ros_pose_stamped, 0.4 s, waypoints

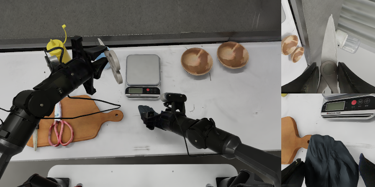R 232 -39 110, 43 54 -73, 18 -84 -51, 74. L 330 100 350, 76 -55 -35, 45 6 89, 25. Camera -3 -4 863, 39 1 -92, -1 -100 -1
right_pose: {position: {x: 0.2322, y: -0.0388, z: 0.1100}, orientation: {x: -0.929, y: -0.024, z: -0.238, w: 0.282}}
right_gripper: {position: 0.0736}
left_pose: {position: {x: 0.3298, y: 0.0999, z: 0.3500}, orientation: {x: 0.663, y: 0.486, z: 0.176, w: 0.542}}
left_gripper: {position: 0.0248}

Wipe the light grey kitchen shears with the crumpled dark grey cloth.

right_pose: {position: {x: 0.2315, y: -0.0422, z: 0.0784}, orientation: {x: -0.906, y: -0.181, z: -0.309, w: 0.227}}
right_gripper: {position: 0.0328}
left_pose: {position: {x: 0.3293, y: 0.0997, z: 0.3496}, orientation: {x: 0.663, y: 0.488, z: 0.175, w: 0.541}}
left_gripper: {position: 0.0000}
